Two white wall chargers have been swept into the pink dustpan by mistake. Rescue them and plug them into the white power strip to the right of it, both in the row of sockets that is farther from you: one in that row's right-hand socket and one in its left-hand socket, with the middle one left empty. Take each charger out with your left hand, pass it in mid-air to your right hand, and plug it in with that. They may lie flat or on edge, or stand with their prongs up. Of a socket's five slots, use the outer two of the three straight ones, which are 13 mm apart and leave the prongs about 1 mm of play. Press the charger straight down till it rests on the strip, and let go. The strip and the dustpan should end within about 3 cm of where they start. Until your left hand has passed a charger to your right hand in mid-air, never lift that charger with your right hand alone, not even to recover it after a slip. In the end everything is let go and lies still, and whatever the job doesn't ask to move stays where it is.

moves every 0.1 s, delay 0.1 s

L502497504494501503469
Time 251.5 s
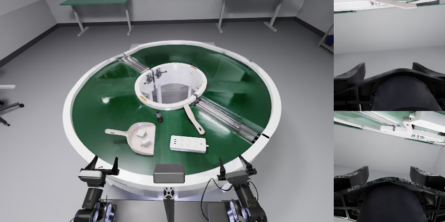C546 R570672334489507599403519488085 L422657332505484599400494505085

L504494508488502506469
L509488518477504511483
L514479526472507515500
L521480538466511519500
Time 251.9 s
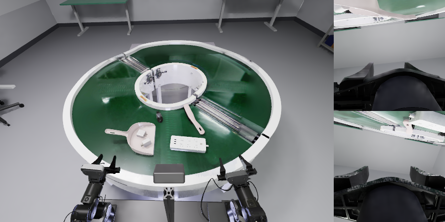C546 R570672334489507599403519488085 L424658337509509599401488510055

L525486546462514521500
L531498551460518522500
L537508553459521520500
L541520551461523518500
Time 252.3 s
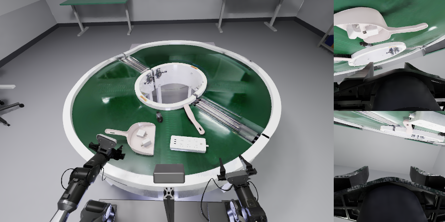C546 R570672334489507599403519488085 L435661358517562577412475540055

L542527548462524516500
L542536539464525514500
L542539532466525512500
L537537520470523508500
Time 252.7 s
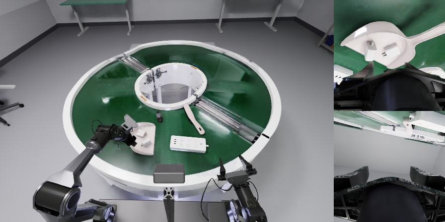C546 R570672334489507599403519488085 L447678373519588543428483567055

L533531511474520506500
L525518501481515503500
L520507496486512502500
L513493491491507500500
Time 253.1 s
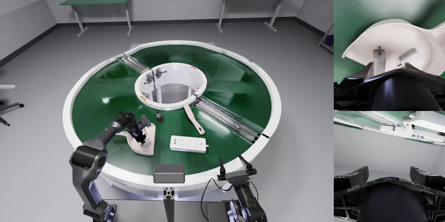C546 R570672334489507599403519488085 L456695379517597517442496581055

L509484488495505499500
L506478486498503498500
L505476486499502498500
L505476486498502497500
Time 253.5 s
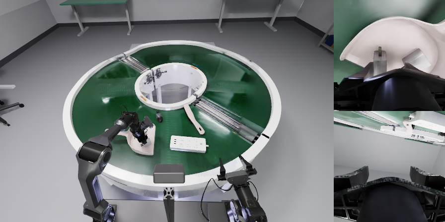C546 R570672334489507599403519488085 L457697379516598513444498583055

L505476486498502497500
L504479488
L502485490
L501493494
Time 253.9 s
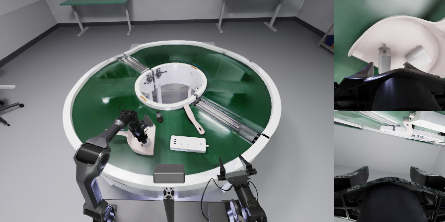C546 R570672334489507599403519488085 L458691377519597513445500583055

L500498497
hold
hold
hold
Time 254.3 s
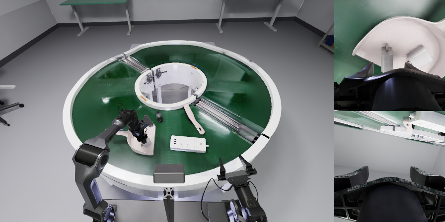C546 R570672334489507599403519488085 L458691376519597512445501584055

hold
L501510500499500501500
L502520500498500501500
L502530501496501502500
L502537501496501502500
L502534501496500502500
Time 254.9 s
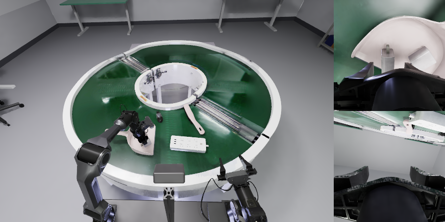C546 R570672334489507599403519488085 L459697376518598508446503584055

L501528500497500501500
L501519500
L500513499
L500509499
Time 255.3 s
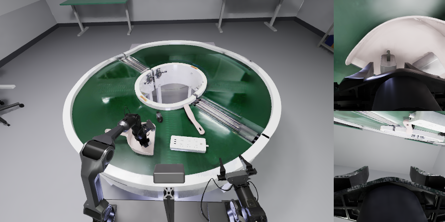C546 R570672334489507599403519488085 L459703376518598506446504584055

L500507499
L500506499
L500506498
L500506498
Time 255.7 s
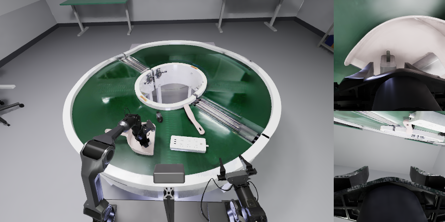C546 R570672334489507599403519488085 L459703376518598506446504584055

L499505499
L499503499
hold
hold
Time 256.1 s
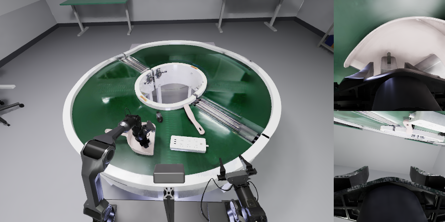C546 R570672334489507599403519488085 L459704376517598506446505584055

L500500500500500500460
L500500500500500500460
L500500500500500500460
L500500500500500500472
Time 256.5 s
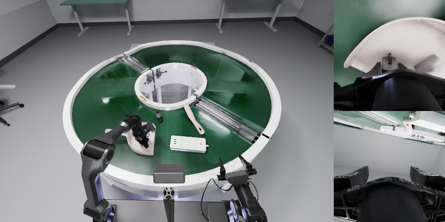C546 R570672334489507599403519488085 L459704376517598506446505584029

L500500500500500500472
L500500500500500500472
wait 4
R498500501496500506463 L500495500
R497501502492500511463 L499490500
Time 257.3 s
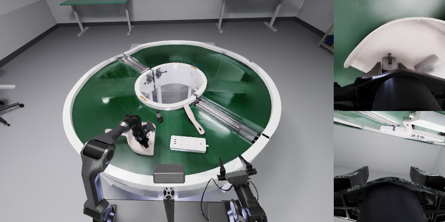C546 R570673334489509599402517488061 L459704376517598506446505584029

R492501504484500521478 L499480500502500500490
R488496505480500528500 L499471500503500499490
R481487507476502535500 L506464498505504495490
R476483509474503540500 L512461497505508492490
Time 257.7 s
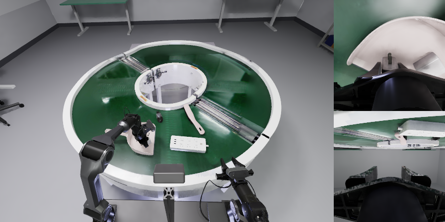C546 R566678334485528595401489488049 L460699375519598508446504584029

R469483511472504542500 L522466495505514487490
R465483513471504542500 L528471495505517484490
R460482515469504541500 L532475495506518483490
R456481516468504541500 L533477496507518482490
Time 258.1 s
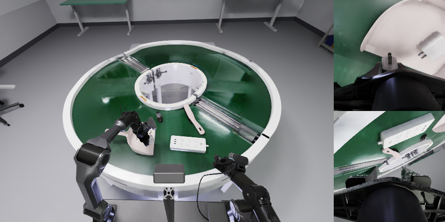C546 R555677336472551582416446505049 L469691373534594507463507592029

R452479518468505541500 L533476497508518481490
R450478519467506541500 L533475499509517481490
R446476521466505541500 L533474500511517480490
R443474521465504541500 L533472500512516480490
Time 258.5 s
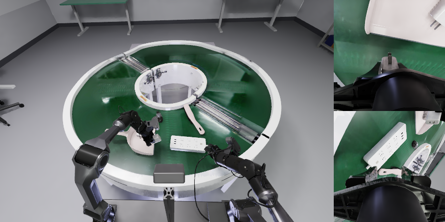C546 R541674341455563563447424538049 L479685371552586504484505599029

R440471523465503541500 L532469501513515480490
R439468523465502541500 L531467502513514479490
R439466525464501542500 L530465503515512479490
R439462526464501543500 L529463503515511479490
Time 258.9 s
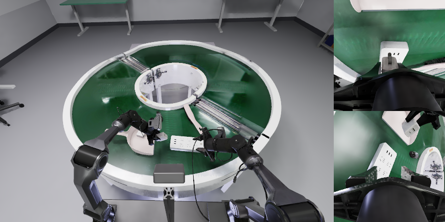C546 R524671352436563543483433572049 L489678370567574504503493600029

R445460523469499540500 L525464504515509481490
R451459519473497537500 L522465504513507482490
R461458511481496531500 L517470504510505485490
R467457504486494527500 L514473503508503487490
